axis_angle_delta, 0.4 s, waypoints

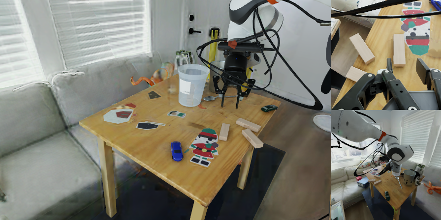R 487 -15 76, -22 69 -69, 96 27 -4, 43. Camera 323 605 420, 48 -71 -52, -83 -56 0

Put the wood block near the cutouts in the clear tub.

position: -1.0 3.4 -5.8; rotation: 0.63 -0.47 -0.62 3.6; gripper: 4.2
